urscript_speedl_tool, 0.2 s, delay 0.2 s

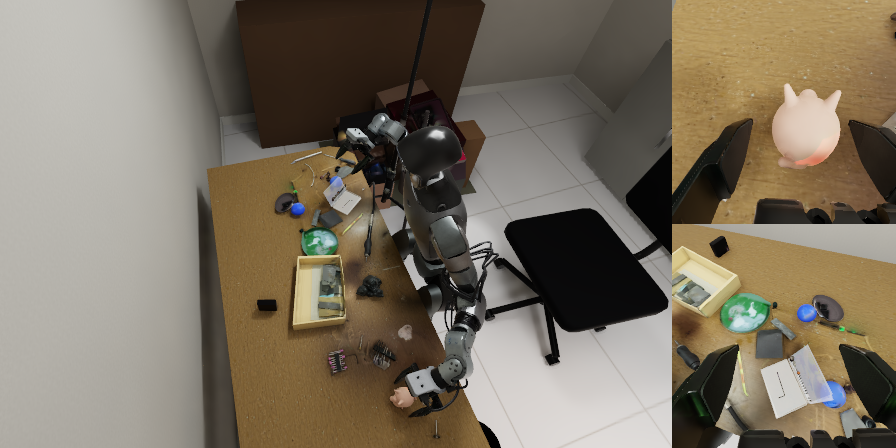R 42 884 919, -67 57 -47, -56 3 83, 82. L 185 1035 237, -66 71 -23, -33 0 95, 77. Camera 1079, 1 80 60, 100 -1 0

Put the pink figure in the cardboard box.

speedl(in_tool([0.000, 0.000, 0.000, 0.00, 0.00, 0.00]), a=5) # right
rq_move(0) # right
speedl(in_tool([0.000, 0.000, 0.000, 0.00, 0.00, 0.00]), a=5) # left
rq_move(16) # left
